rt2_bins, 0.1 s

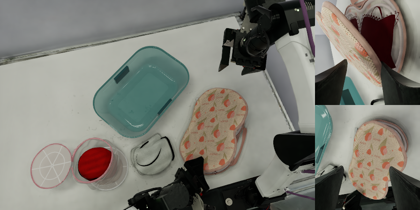R 385 -301 240, 26 0 -97, -37 -92 -10, 71. L 142 -145 83, 19 -89 -41, -41 31 -86, 54. Camera 141 -3 792, 32 -8 -94, -25 -97 0

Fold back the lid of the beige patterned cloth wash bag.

0 118 129 127 130 130 102 59 132 129 133 128 146 141 103
